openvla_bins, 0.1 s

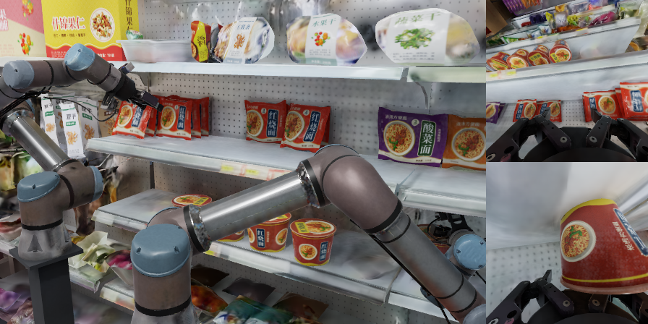R 639 211 1319, 34 -1 94, -91 -25 32, 88. L -297 -179 1469, 57 39 72, -73 -17 66, 87. Camera 632, 0 -97 -24

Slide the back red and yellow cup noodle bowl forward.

127 129 126 128 127 128 255 128 128 128 128 128 128 255
